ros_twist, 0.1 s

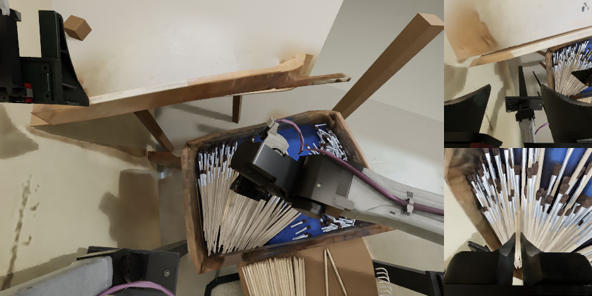R 206 164 51, 29 41 -86, -20 -85 -48, 8. L 274 444 320, 48 -1 -88, -1 -100 0, 87. Camera 111 176 577, 34 5 -94, 6 -100 -3

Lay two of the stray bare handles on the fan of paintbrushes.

right_twist: {linear: {x: 0.000, y: 0.000, z: 0.000}, angular: {x: 0.00, y: 0.00, z: 0.00}}
right_gripper: {position: 0.020}
left_twist: {linear: {x: 0.000, y: 0.000, z: 0.000}, angular: {x: 0.00, y: 0.00, z: 0.00}}
left_gripper: {position: 0.087}
